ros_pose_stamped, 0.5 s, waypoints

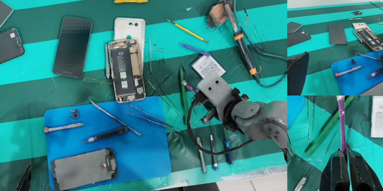R 244 -141 61, 36 30 -88, 58 -81 -4, 6. L 166 273 180, 88 -40 -24, -40 -92 7, 80. Camera 148 17 859, 16 -2 -99, -14 -99 0
right_pose: {position: {x: 0.2440, y: -0.1415, z: 0.0613}, orientation: {x: -0.925, y: -0.293, z: -0.224, w: 0.091}}
right_gripper: {position: 0.0060}
left_pose: {position: {x: 0.1665, y: 0.2725, z: 0.1803}, orientation: {x: 0.775, y: -0.139, z: 0.598, w: 0.151}}
left_gripper: {position: 0.0798}

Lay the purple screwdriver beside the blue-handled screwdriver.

right_pose: {position: {x: 0.2253, y: -0.1585, z: 0.0635}, orientation: {x: -0.793, y: -0.567, z: -0.160, w: 0.158}}
right_gripper: {position: 0.0000}
left_pose: {position: {x: 0.1664, y: 0.2723, z: 0.1804}, orientation: {x: 0.775, y: -0.140, z: 0.598, w: 0.151}}
